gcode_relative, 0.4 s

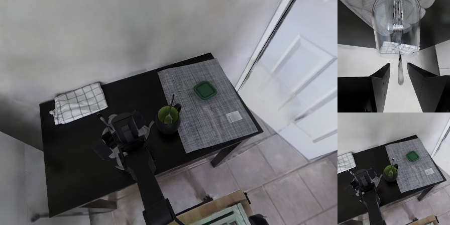R 473 103 138, 76 36 -54, -43 90 0, 31. Camera 150 0 768, 44 -15 -89, -33 -94 0

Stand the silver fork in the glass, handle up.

G91 G1 X-6.3 Y-3.2 Z9.2 A0.0 B0.0 C0.0 S42.6
